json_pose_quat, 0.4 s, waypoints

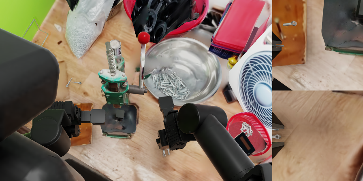R 306 -206 29, 0 1 -100, 60 -80 -1, 26. L 192 114 45, 1 0 -100, -87 -49 -1, 5. Camera 58 -206 947, 38 20 -90, 46 -89 0
{"right": {"position": [0.306, -0.206, 0.029], "rotation": [0.003, -0.948, -0.318, -0.002], "gripper": 0.026}, "left": {"position": [0.192, 0.114, 0.045], "rotation": [0.003, -0.863, 0.506, -0.003], "gripper": 0.005}}

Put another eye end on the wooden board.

{"right": {"position": [0.314, -0.202, 0.016], "rotation": [0.004, -0.949, -0.315, -0.006], "gripper": 0.024}, "left": {"position": [0.193, 0.112, 0.042], "rotation": [0.000, -0.862, 0.506, -0.003], "gripper": 0.000}}
